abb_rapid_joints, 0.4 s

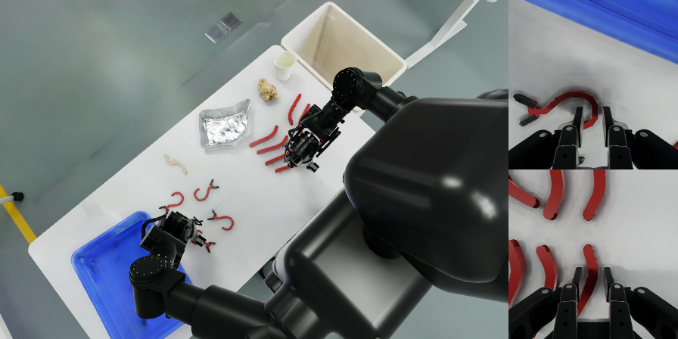R joints 68 -4 -38 75 -118 43 6, 244 -180 23, 1 -17 -99, -100 -8 0, 29. L joints -61 21 24 -62 127 -26 -23, 310 275 21, 0 0 -100, 97 24 0, 23. Camera 112 169 1121, 19 -18 -96, -67 -74 0
T_ROB_R: MoveAbsJ [67.9,-3.5,-38.5,75.4,-117.7,42.9,5.8], vmax, fine, tool0;
T_ROB_R: g_MoveTo 28.8;
T_ROB_L: MoveAbsJ [-60.8,20.9,24.1,-61.7,127.3,-26.0,-22.5], vmax, fine, tool0;
T_ROB_L: g_MoveTo 23.2;

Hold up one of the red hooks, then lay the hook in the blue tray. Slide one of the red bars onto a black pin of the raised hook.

T_ROB_R: MoveAbsJ [67.4,-3.2,-38.8,74.5,-118.0,42.3,6.2], vmax, fine, tool0;
T_ROB_L: MoveAbsJ [-60.2,20.2,24.2,-60.0,127.5,-25.4,-23.0], vmax, fine, tool0;
T_ROB_L: g_MoveTo 22.3;
